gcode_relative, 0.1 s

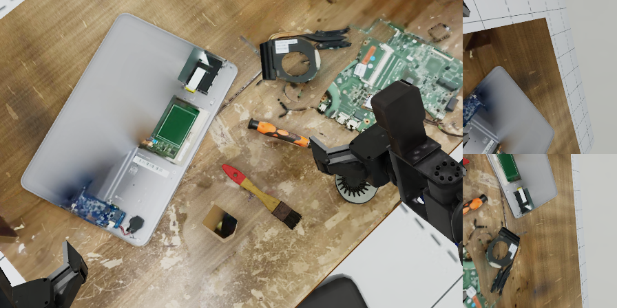R 352 -223 168, 78 12 -61, 16 -99 0, 107. L 362 237 170, 80 -8 -59, -12 -99 -2, 107. Camera 198 17 944, 21 -10 -97, -43 -90 0

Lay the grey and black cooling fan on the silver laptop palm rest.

T1 G91 G1 X-6.7 Y-3.6 Z-8.4 A-0.3 B3.9 C-1.1 S102.3
